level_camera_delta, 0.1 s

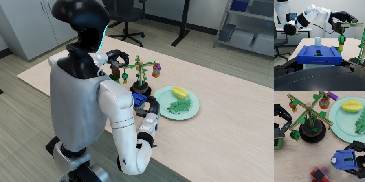R 4 577 543, -77 -3 63, 63 -2 77, 47, tips -36 55 134, -38 110 127, -59 42 53. L -54 515 743, 84 33 -43, 48 -11 87, 0, tips 22 82 114, 22 89 117, 54 44 49. Camera 694, 0 68 73, 100 0 0

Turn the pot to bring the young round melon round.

R500500500500500500453i500500500 L499504489499499502500t500500500
